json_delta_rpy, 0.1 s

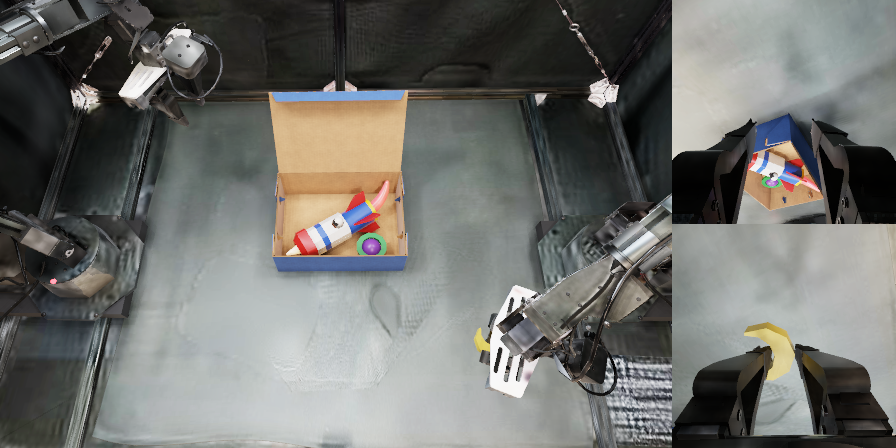R -158 -242 86, 1 -1 -100, -93 37 -2, 19. L 226 254 202, -14 -31 -94, 90 -43 0, 42. Camera -295 -15 828, 43 2 -90, 1 -100 -2

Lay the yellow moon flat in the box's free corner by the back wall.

{"right": {"position": {"x": 6.7, "y": 5.7, "z": 1.4}, "rotation": {"roll": 0.0, "pitch": 0.1, "yaw": -1.8}, "grip": 0.07}, "left": {"grip": 0.68}}
